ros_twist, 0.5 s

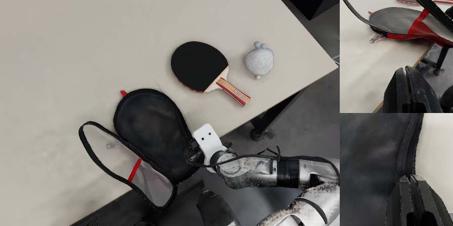R 259 -168 21, 75 6 -66, 7 -100 -1, 1. L 211 126 103, 56 -75 -34, -80 -60 0, 0. Camera 110 3 844, 29 -18 -94, -54 -84 0

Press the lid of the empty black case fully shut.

right_twist: {linear: {x: -0.003, y: -0.020, z: 0.000}, angular: {x: -0.01, y: 0.00, z: 0.03}}
right_gripper: {position: 0.030}
left_twist: {linear: {x: -0.001, y: 0.001, z: -0.001}, angular: {x: 0.00, y: 0.00, z: 0.00}}
left_gripper: {position: 0.000}
